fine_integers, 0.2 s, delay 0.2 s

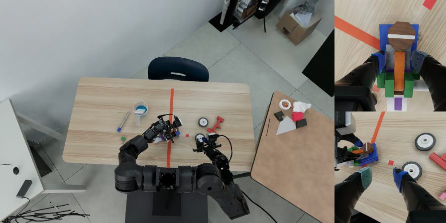R 223 -175 171, 71 38 -60, 23 -92 -31, 29. L 298 -18 58, 15 -32 -93, -91 -42 0, 36. Camera -41 -6 1324, 35 1 -94, 2 -100 -1
22283,-17479,17113,-25059,-1158,-11358,2940,29789,-1783,5775,24592,-15644,4561,3631

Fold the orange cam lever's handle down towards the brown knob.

22279,-17462,17116,-25056,-1155,-11337,3012,29804,-1766,5757,24591,-15775,4589,0
